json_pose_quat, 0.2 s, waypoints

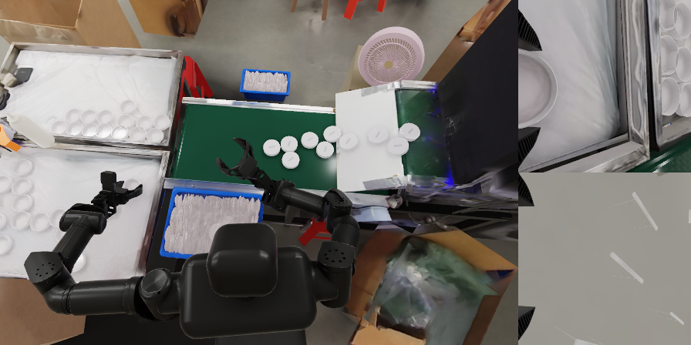R 486 68 293, 51 61 61, -77 64 0, 94. L 466 514 11, 65 -17 -74, -25 -97 0, 79. Camera 0 -44 1245, 36 -1 -93, -7 -100 -2
{"right": {"position": [0.486, 0.068, 0.293], "rotation": [0.814, -0.187, 0.397, 0.380], "gripper": 0.094}, "left": {"position": [0.466, 0.514, 0.011], "rotation": [0.046, 0.926, -0.120, 0.356], "gripper": 0.079}}

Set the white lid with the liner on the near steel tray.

{"left": {"position": [0.466, 0.514, 0.007], "rotation": [0.045, 0.926, -0.119, 0.355], "gripper": 0.060}}
